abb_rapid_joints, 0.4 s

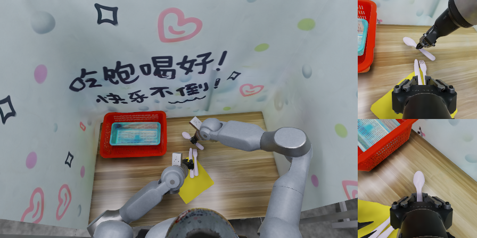R joints 22 71 -93 82 104 -38 11, 536 -4 47, 22 24 -95, 78 -63 2, 14. L joints 63 -67 11 -120 -85 39 -72, 406 7 80, 54 -24 -81, -9 -97 23, 19. Camera 29 36 1257, 46 3 -89, 6 -100 0
T_ROB_R: MoveAbsJ [21.9,71.1,-93.2,81.6,104.3,-37.7,10.7], vmax, fine, tool0;
T_ROB_R: g_MoveTo 14.4;
T_ROB_L: MoveAbsJ [62.6,-67.2,10.9,-120.4,-84.7,38.8,-72.2], vmax, fine, tool0;
T_ROB_L: g_MoveTo 19.3;

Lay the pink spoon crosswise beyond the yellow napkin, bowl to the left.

T_ROB_R: MoveAbsJ [25.1,77.5,-102.3,67.1,84.5,-31.0,-19.3], vmax, fine, tool0;
T_ROB_R: g_MoveTo 0.0;
T_ROB_L: MoveAbsJ [48.5,-72.6,20.1,-110.6,-99.8,30.6,-87.4], vmax, fine, tool0;
T_ROB_L: g_MoveTo 18.9;
